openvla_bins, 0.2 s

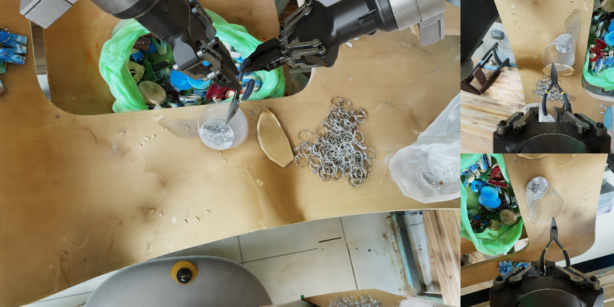R 24 -119 597, -86 32 41, 12 89 -45, 7. L 5 -95 554, 52 34 78, -15 -86 48, 23. Camera 720, 26 -25 -93

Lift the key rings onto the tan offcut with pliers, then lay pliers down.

127 127 128 131 128 127 0 128 127 128 128 129 130 55
